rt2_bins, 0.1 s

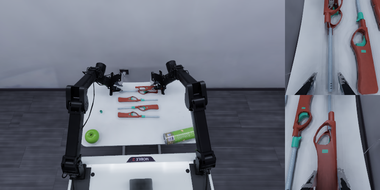R 501 -98 55, 1 72 -70, 100 -1 1, 29. L 509 115 46, 1 -70 -71, -100 0 -1, 28. Camera -96 -13 996, 50 -1 -87, -4 -100 -1

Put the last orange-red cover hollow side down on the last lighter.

0 128 128 128 128 128 128 210 128 128 128 128 128 128 174
